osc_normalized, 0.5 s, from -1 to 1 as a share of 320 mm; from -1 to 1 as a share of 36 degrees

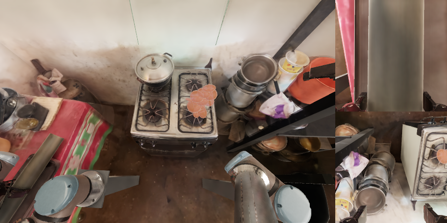R 369 -451 523, 48 1 -88, -1 100 1, 87. L -21 791 58, 0 0 -100, 27 96 0, 87. Camera 76 0 861, 43 4 -90, 4 -100 -2

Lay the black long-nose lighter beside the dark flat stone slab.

[0.000, 0.000, 0.000, 0.000, 0.000, 0.000, -1.00, 0.009, -0.001, 0.155, 0.000, 0.000, 0.000, -0.88]
